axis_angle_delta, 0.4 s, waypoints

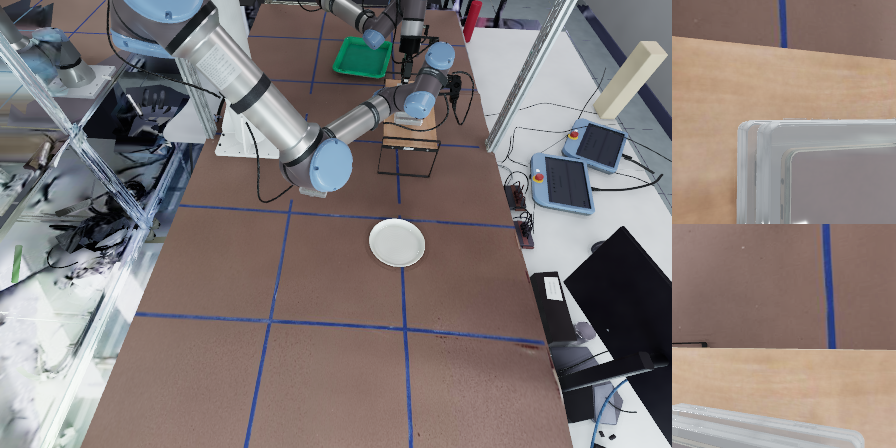R 651 -60 209, 3 44 -90, -5 -90 -44, 50. L 603 81 206, -2 -44 -90, -3 -90 44, 49. Camera 418 -1109 991, -3 56 -83, 100 7 1

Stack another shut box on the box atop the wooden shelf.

right position: -0.4 0.5 -1.1; rotation: 0.55 0.15 0.82 0.5; gripper: 4.9
left position: -0.2 -0.3 -0.9; rotation: -0.38 -0.24 -0.89 1.1; gripper: 4.9
